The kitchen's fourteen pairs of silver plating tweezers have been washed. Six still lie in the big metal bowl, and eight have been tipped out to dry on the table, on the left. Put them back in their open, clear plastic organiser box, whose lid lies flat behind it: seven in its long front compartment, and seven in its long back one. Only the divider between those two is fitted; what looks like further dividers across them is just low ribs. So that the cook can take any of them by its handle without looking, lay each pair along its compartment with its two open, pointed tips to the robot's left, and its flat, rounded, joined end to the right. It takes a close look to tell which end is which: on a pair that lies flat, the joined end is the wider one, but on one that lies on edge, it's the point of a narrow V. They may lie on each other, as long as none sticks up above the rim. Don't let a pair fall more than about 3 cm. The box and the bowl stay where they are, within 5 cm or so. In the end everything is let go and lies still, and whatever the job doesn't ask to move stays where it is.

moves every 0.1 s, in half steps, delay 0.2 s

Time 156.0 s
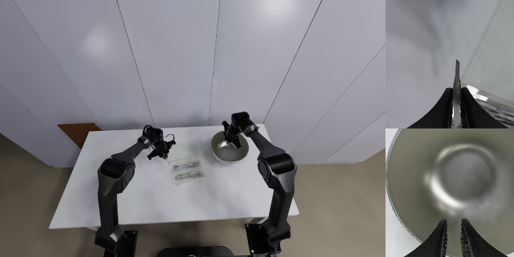C551 R546694384493598516541518411013 L459712368507600498579496561006

R514506507500492494500 L541492478493454490495
R510504507500494494500 L539494478493454490495
R508502506 L539494478493454490495
R508502504 L539496480491454489495
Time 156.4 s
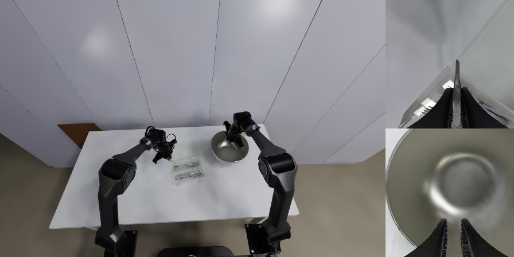C551 R548695385494598516545517412013 L465712365511599497561496579006

R508500504 L541496480491454489495
R508500504 L539498478488454491495
R508500504 L539502478488454491495
R508500504 L537504478486456491495
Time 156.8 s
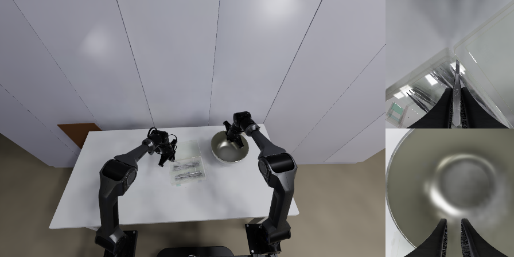C551 R549695385494598516545517412013 L470712363516599496540497592006

R508500504 L533508480486460493495
R508500504 L527508481488466495495
R508500504 L523512483488468495495
R506500504 L521514485488466495495
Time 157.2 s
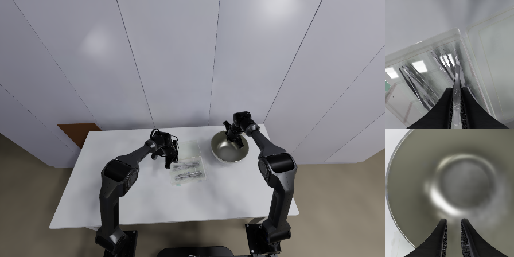C551 R549695386494598516545517413013 L475712361520598495518502598006

R504500502 L519516485486466495495
L515518485486468495495
L513518487486468497495
L511514489488474497495
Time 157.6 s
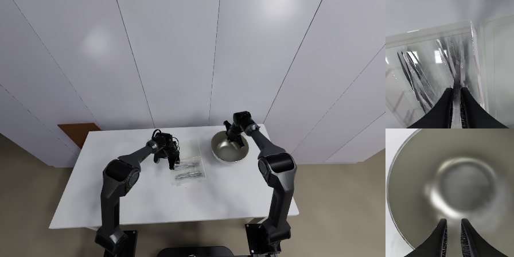C551 R549695386496598517546517413013 L478713360523597494500506600006

L509512488490480497495
L507506490494488498495
L507504490496494498495
L505506490
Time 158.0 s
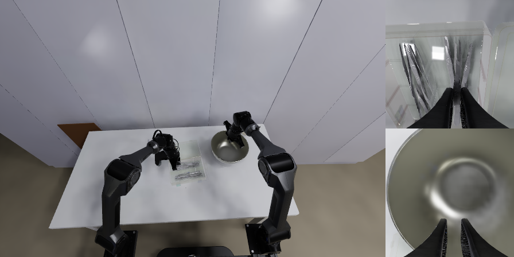C551 R549695386496598517546517413013 L479715360524597493488510599006

L505506490
L505504490
L505504490
L505504490
L505504490
L505504490
L505504490
L502504492
L502502496
